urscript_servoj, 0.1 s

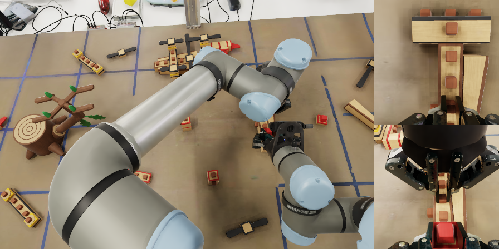R joints 91 -69 150 -217 -90 1, 468 -232 71, 71 0 -71, 0 -100 -1, 31. L joints -129 -140 -61 -69 90 -39, 537 -232 50, 0 -1 -100, 0 -100 1, 14. Camera 181 -18 786, 41 5 -91, -2 -100 -7
servoj([1.5805, -1.2075, 2.6219, -3.7795, -1.5728, 0.0192]) # right
rq_move(166) # right
servoj([-2.2508, -2.4470, -1.0615, -1.2019, 1.5712, -0.6720]) # left
rq_move(215) # left

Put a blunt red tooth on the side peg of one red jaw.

servoj([1.5826, -1.2109, 2.6204, -3.7749, -1.5728, 0.0159]) # right
rq_move(255) # right
servoj([-2.2506, -2.4494, -1.0640, -1.2020, 1.5715, -0.6720]) # left
rq_move(255) # left
